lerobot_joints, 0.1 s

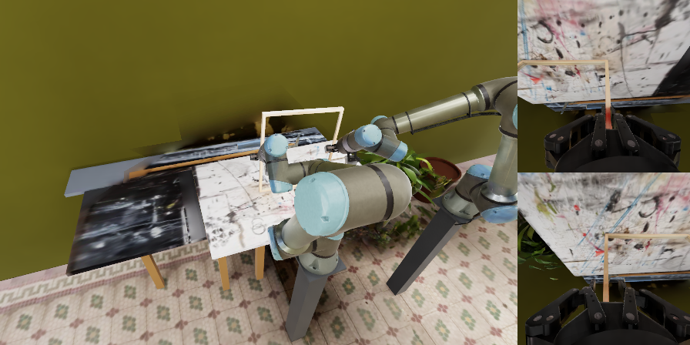R joints 150 -72 101 -138 -132 64, 354 137 225, 69 -12 -71, 17 99 0, 52. L joints 84 -115 149 -169 -93 4, 413 463 220, 69 -11 -71, 17 99 1, 12. Camera -430 807 929, 70 -27 -66, -35 -94 1
{"right_j1.pos": 150.0, "right_j2.pos": -71.8, "right_j3.pos": 101.4, "right_j4.pos": -138.2, "right_j5.pos": -131.6, "right_j6.pos": 63.6, "right_grip.pos": 59, "left_j1.pos": 84.1, "left_j2.pos": -114.8, "left_j3.pos": 149.0, "left_j4.pos": -169.2, "left_j5.pos": -93.2, "left_j6.pos": 3.9, "left_grip.pos": 14}

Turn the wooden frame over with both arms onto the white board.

{"right_j1.pos": 149.2, "right_j2.pos": -76.8, "right_j3.pos": 98.7, "right_j4.pos": -126.9, "right_j5.pos": -124.2, "right_j6.pos": 65.3, "right_grip.pos": 60, "left_j1.pos": 84.1, "left_j2.pos": -114.8, "left_j3.pos": 149.0, "left_j4.pos": -169.2, "left_j5.pos": -93.2, "left_j6.pos": 3.9, "left_grip.pos": 0}
